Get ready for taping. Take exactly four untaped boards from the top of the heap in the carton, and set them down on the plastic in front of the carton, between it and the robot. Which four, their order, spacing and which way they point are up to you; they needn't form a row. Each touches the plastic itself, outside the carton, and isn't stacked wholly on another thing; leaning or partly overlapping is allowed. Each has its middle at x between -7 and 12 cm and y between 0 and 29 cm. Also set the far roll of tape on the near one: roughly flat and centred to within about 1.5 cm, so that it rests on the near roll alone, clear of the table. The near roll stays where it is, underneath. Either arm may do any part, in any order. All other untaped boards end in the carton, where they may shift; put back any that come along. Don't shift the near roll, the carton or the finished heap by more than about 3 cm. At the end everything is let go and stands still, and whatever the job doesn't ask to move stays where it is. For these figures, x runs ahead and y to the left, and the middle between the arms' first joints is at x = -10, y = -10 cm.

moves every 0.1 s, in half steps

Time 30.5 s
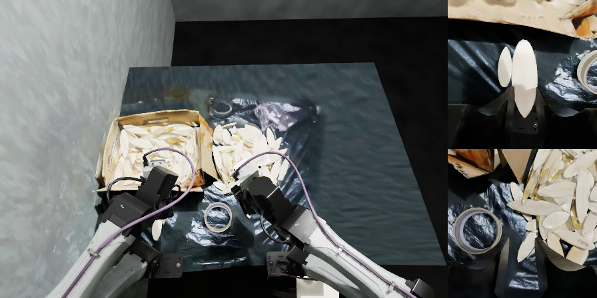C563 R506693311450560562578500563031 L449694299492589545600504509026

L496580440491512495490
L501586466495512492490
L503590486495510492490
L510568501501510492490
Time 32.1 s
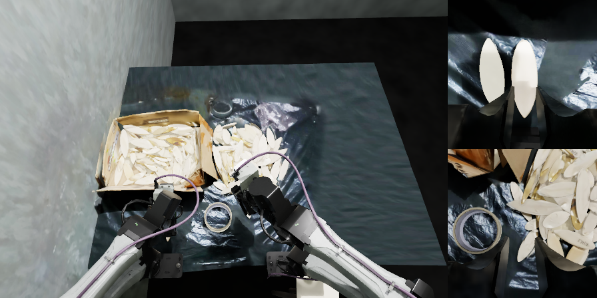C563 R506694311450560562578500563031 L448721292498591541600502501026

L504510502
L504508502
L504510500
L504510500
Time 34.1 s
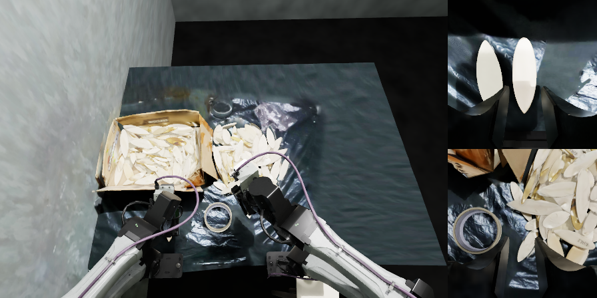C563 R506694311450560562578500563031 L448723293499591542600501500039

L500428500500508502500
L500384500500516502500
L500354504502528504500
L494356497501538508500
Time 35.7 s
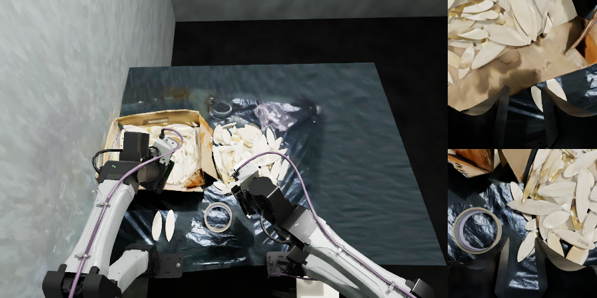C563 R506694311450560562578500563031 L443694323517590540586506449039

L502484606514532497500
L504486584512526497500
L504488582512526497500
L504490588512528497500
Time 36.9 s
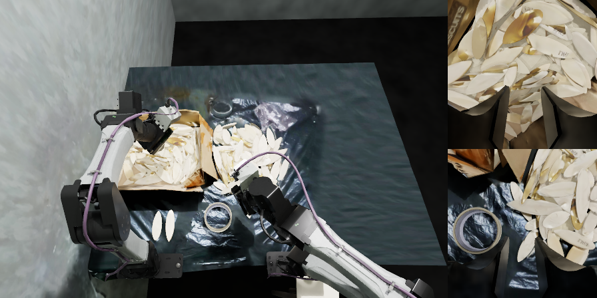C563 R506694311450560562578500563031 L439697359531587539565511425038

L502504588506528495500
L504510562502524496500
L506512546498522496500
L508510537497520494500
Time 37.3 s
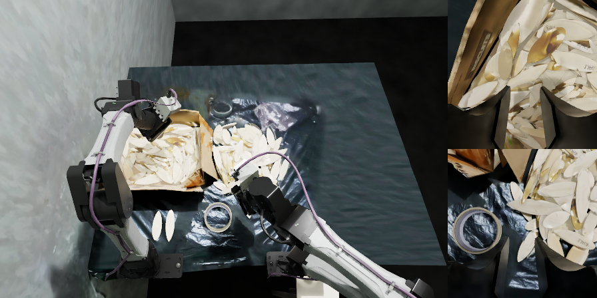C563 R506694311450560562578500563031 L438698370534585540556515419036

L508510539497518494500
L505514532495516494500
L508514523493514495500
L510512517493512495500
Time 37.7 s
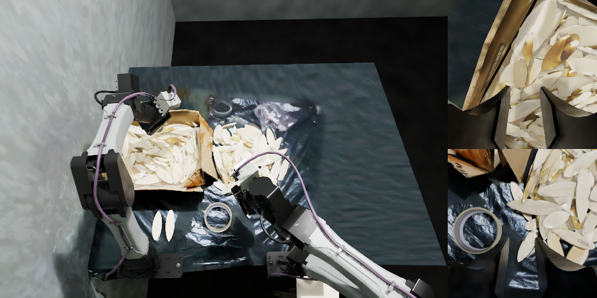C563 R506694311450560562578500563031 L437698376537585539551517416036

L509512513493510493500
L509512511491510493500
L507514513491508493500
L507514513491508495500
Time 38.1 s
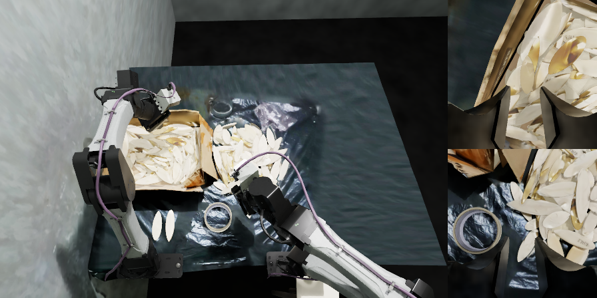C563 R506694311450560562578500563031 L437698379538584538548517414036

L509514505491506495500
L510512501491506495500
L510512497491504493500
L510512497491504493500
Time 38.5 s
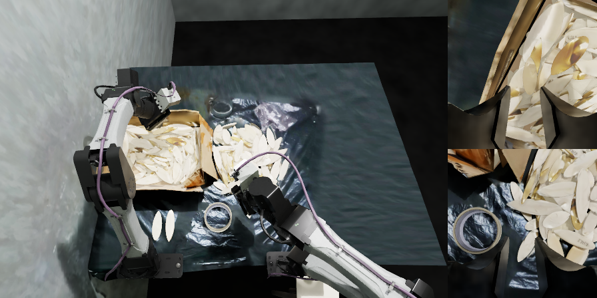C563 R506694311450560562578500563031 L437698380539584537547517413036

L510514497491502493500
L510514497491502493500
L510512497493502495500
L508506495
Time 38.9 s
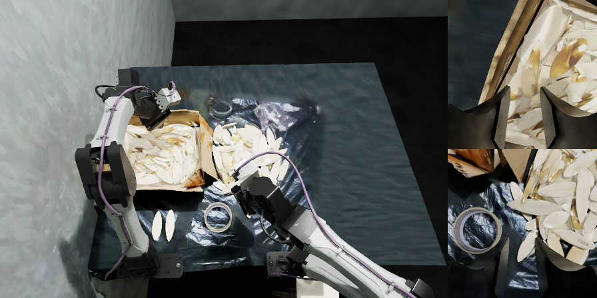C563 R506694311450560562578500563031 L438700380541584535546514413036

L504500498
hold
hold
hold
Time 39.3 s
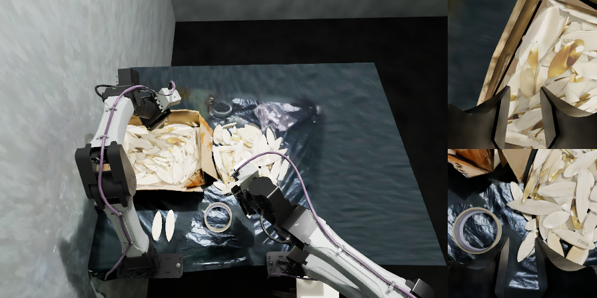C563 R506694311450560562578500563031 L438700380542584535546513412036

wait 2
L498518500
L494532501
L492548497498498500500
L490558497
L490556499500496502500
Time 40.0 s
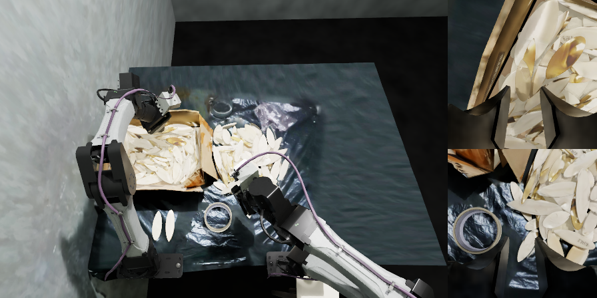C563 R506694311450560562578500563031 L437705379542585533547511412036

L492542503
L493532507
L493526509
L493526507
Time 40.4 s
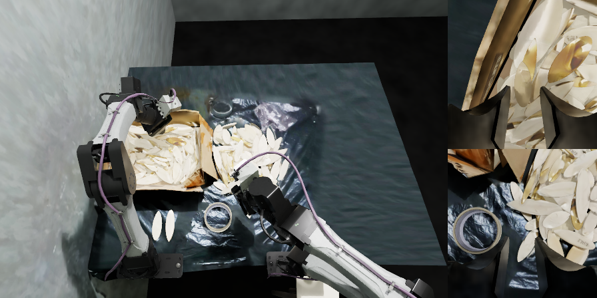C563 R506694311450560562578500563031 L437708379542585534547512412036

L492532503
L492530501
L492528501
L492528501
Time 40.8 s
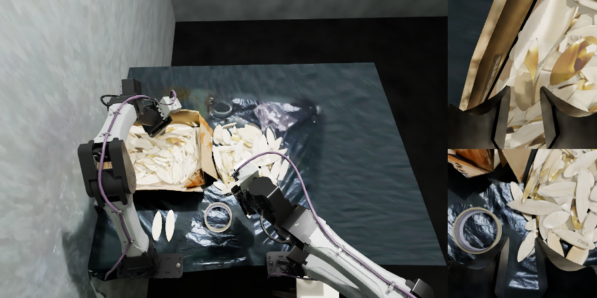C563 R506694311450560562578500563031 L437711380541584534547512413036

L494524501
L494522499
L494518499
L494516499
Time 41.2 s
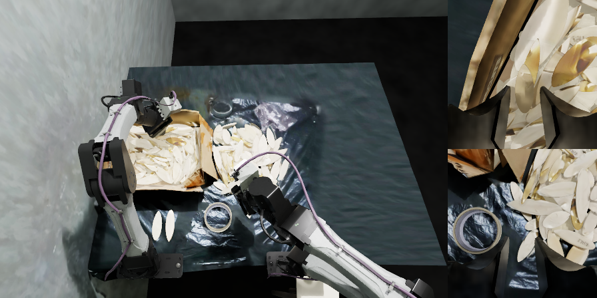C563 R506694311450560562578500563031 L437712380541584534547512413036

L494516499
L496516498
L496512498
L496508498
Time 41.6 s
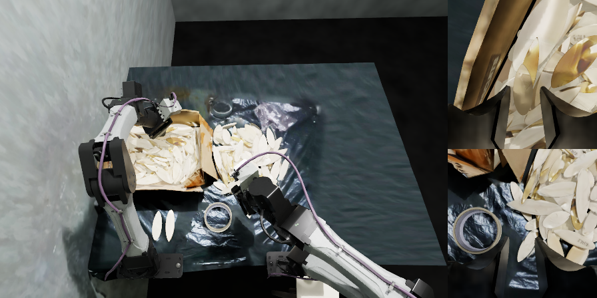C563 R506694311450560562578500563031 L436713379541584534547512413036

L496502500
hold
hold
hold
hold
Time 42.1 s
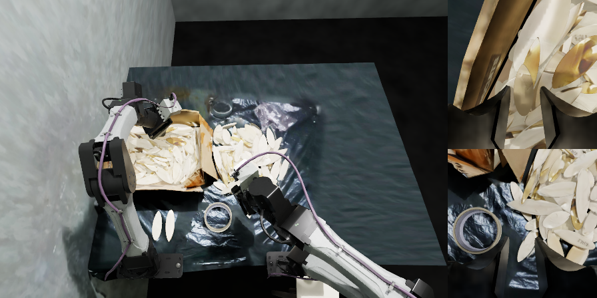C563 R506694311450560562578500563031 L436714380541584534547512413036

L498500498500500500464
L498500500500500500464
L498500500500500500480
L500498500500500500480
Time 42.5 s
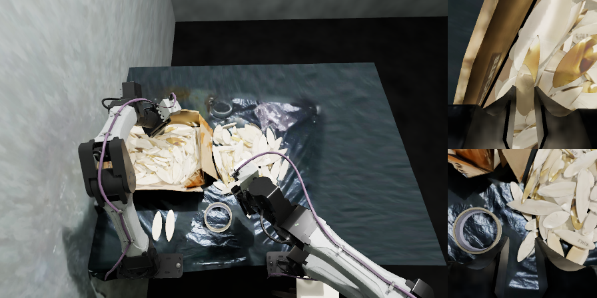C563 R506694311450560562578500563031 L436714380541584535548512413021

L500498500500500500480
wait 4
L502486496
L503476494
L504448480
L505422469500496500490
L501410448500488500490
L497404428502480500490
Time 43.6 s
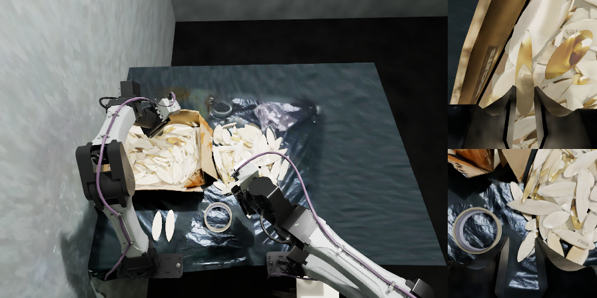C563 R506694311450560562578500563031 L436709376540585534549512414021

L494416414502476498490
L489434409498470498490
L487448409496468498490
L487452409496466498490
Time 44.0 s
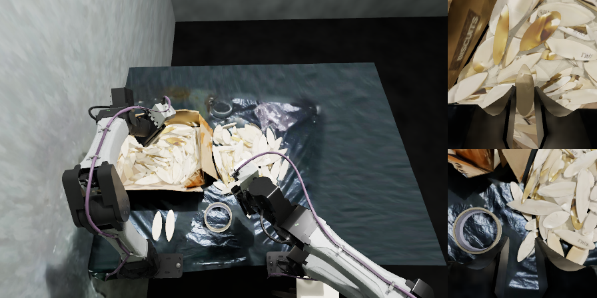C563 R506694311450560562578500563031 L435701362536585538560510420021

L492460434500474498490
L490460435500474498490
L489464427500472496490
L488466411498468496490
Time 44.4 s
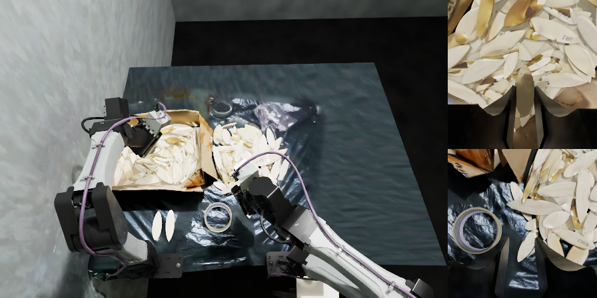C563 R506694311450560562578500563031 L433698351532586540569508428021

L490464435502476498490
L492468434502476498490
L493478424500474498490
L491482404496468496490
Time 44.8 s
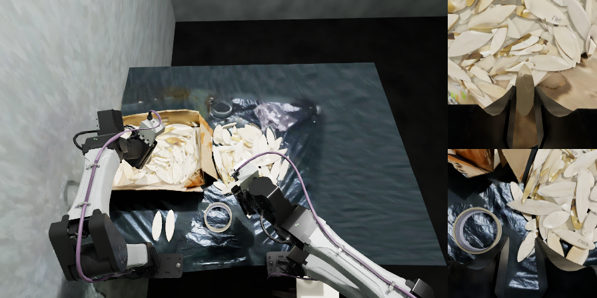C563 R506694311450560562578500563031 L431695340527586543577507437021

L493478430500474498490
L494480432500474498490
L493488422498474496490
L491492404496470496490
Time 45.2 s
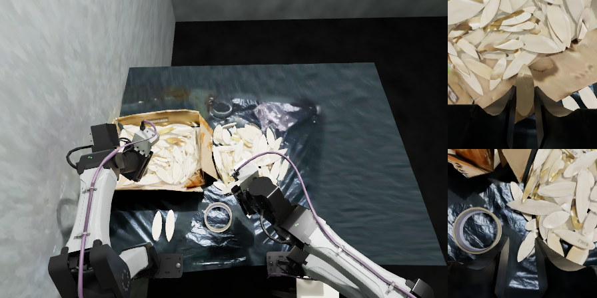C563 R506694311450560562578500563031 L430694329522586546584507447021

L493488428498476498490
L497490428498476496490
L497496420496474496490
L493498400495470494490
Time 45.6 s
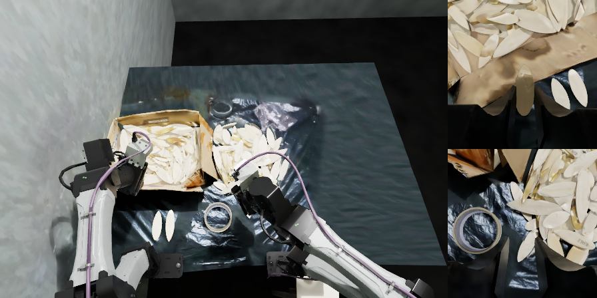C563 R506694311450560562578500563031 L428693318518586548590505457021

L497494424498476496490
L499498424498476496490
L500504418495476494490
L497506402495470494490
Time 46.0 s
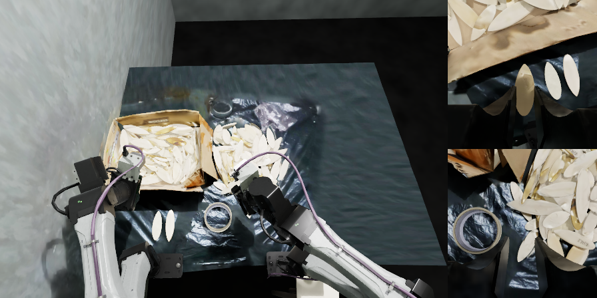C563 R506694311450560562578500563031 L426692307512586550595505470021

L500526410495466494490
L507552421495466492490
L510562439493470491490
L507566463497472492490
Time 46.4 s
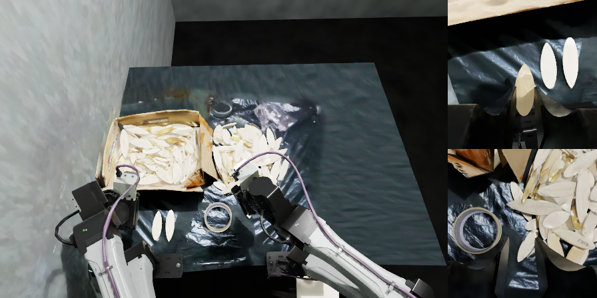C563 R506694311450560562578500563031 L426700296505586550599502486021

L503570486499472494490
L498576498504474498490
L491550511508478501490
L488534519513484505490
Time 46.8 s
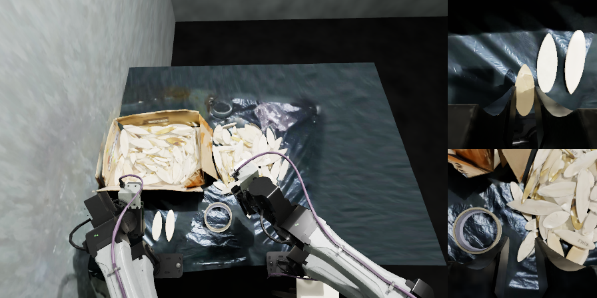C563 R506694311450560562578500563031 L428713292504589546600497498021

L488526523513490507490
L490530519511494507490
L492526517511498507490
L490518519511498507490
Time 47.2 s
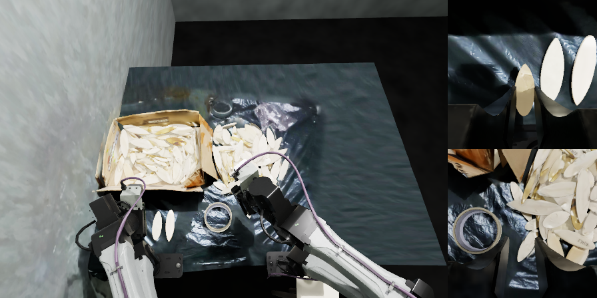C563 R506694311450560562578500563031 L427719292502589546600497500021

L492512519511500507490
L492510519511500507490
L494510517511500505490
L495512514509500505490
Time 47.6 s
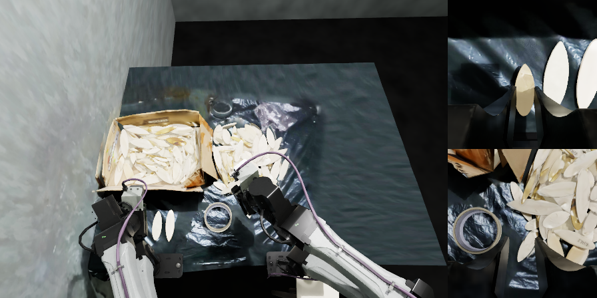C563 R506694311450560562578500563031 L427722293502588547600498500021

L495510514509500505490
L495504514509500505490
L495498514508500503490
L495496513508500503490
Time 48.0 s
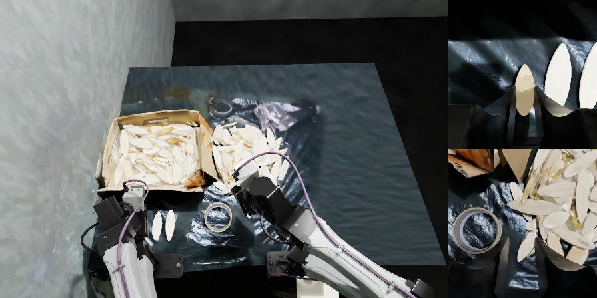C563 R506694311450560562578500563031 L427723293501588548600498500021

L495496513508500503490
L497496510506500503490
L497496510506500503490
L497496510506500503490
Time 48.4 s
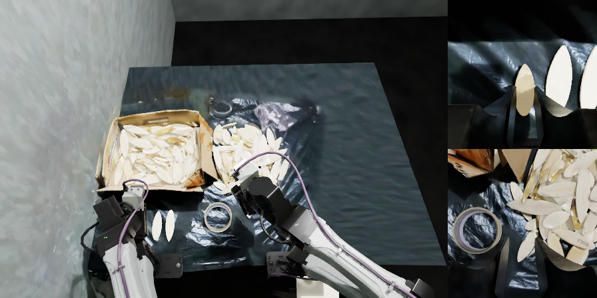C563 R506694311450560562578500563031 L426723294500587549600499501021

L499496506
L500498504
hold
hold
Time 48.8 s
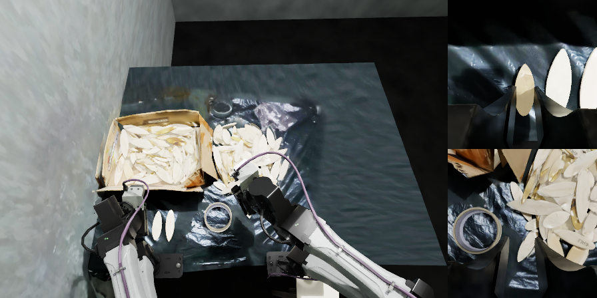C563 R506694311450560562578500563031 L426723294500586551600500500021

hold
hold
L500500500500500500515
L500500500500500500515
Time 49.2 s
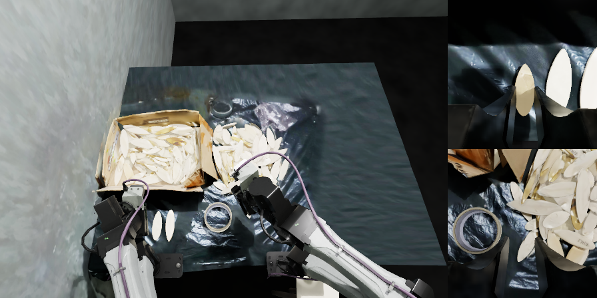C563 R506694311450560562578500563031 L426723294500586551600500501028

L500500500500500500514
hold
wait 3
L500486500
L500472500
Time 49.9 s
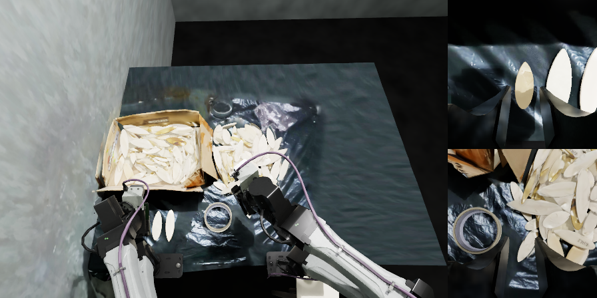C563 R506694311450560562578500563031 L426723294500586551600500501035

L500428500500488500500
L498386500498476500500
L498364502498462500500
L499372492494448497500
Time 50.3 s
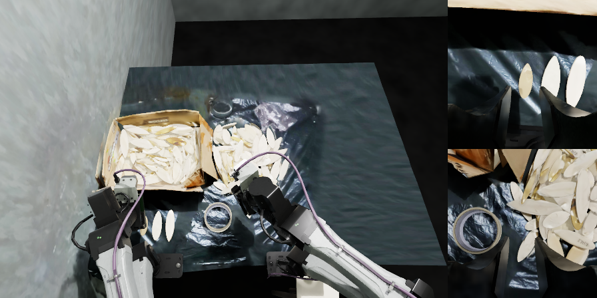C563 R506694311450560562578500563031 L426705298493583555600502509035

L503404494487440491500
L502426504483434492500
L501454530483432492500
L497468553487432495500
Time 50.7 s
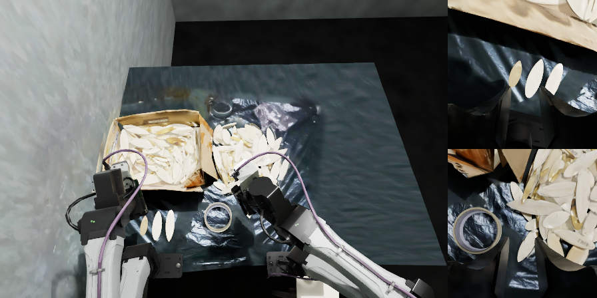C563 R506694311450560562578500563031 L429694302485587547595499532035

L490478547492442499500
L489480559498446502500
L491480575504448504500
L494478583509452505500
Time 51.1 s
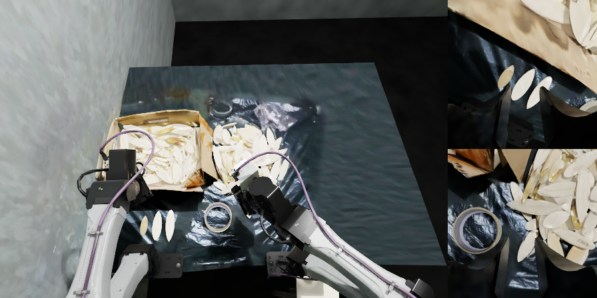C563 R506694311450560562578500563031 L429694310476590536585502553035

L495482593508452503500
L495488595506450503500
L494484589508454503500
L496492591508454503496
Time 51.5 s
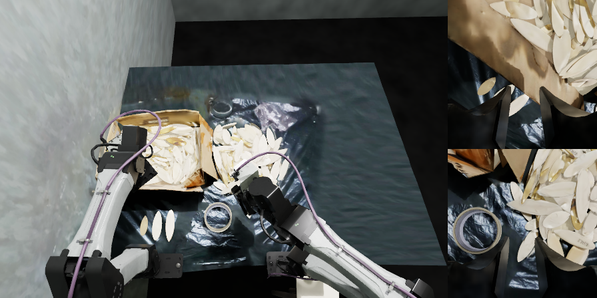C563 R506694311450560562578500563031 L430695323469590530572502569035

L496502589506452503500
L497504581504458504500
L497514581502456504500
L497516575502458504500
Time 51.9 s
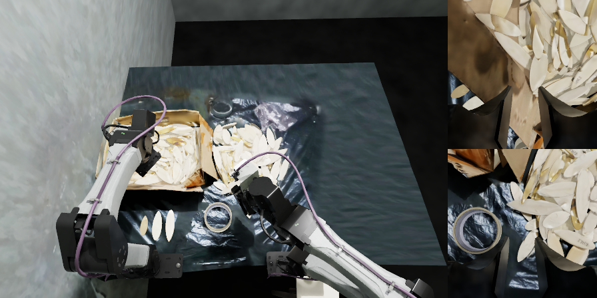C563 R506694311450560562578500563031 L431697336464590524557501582032

L497520571500460504500
L494514545501470506500
L493510535499474506500
L493508533499476506500
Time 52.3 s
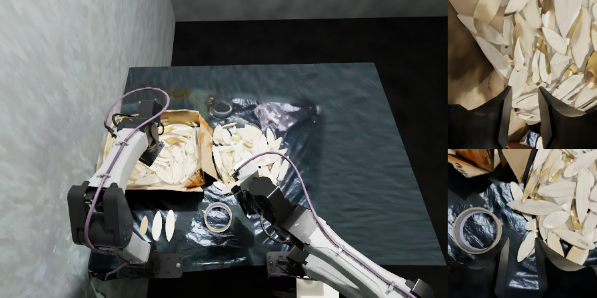C563 R506694311450560562578500563031 L432700345461590520544499590032

L493510535496478504500
L492514523492482505500
L491514511492484505500
L491510507491486507500
